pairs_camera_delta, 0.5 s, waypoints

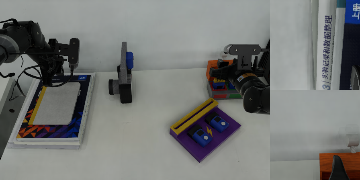R 283 -85 692, 0 -50 87, 100 0 0, 40. L -238 -58 722, 6 31 95, -1 95 -32, 0. Camera 581, -4 -67 -74

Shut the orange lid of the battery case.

R: position x=+12 y=-12 z=+21 rotation rx=-2.2 ry=+1.4 rz=-1.3 grip=-1 | L: position x=+0 y=+0 z=+0
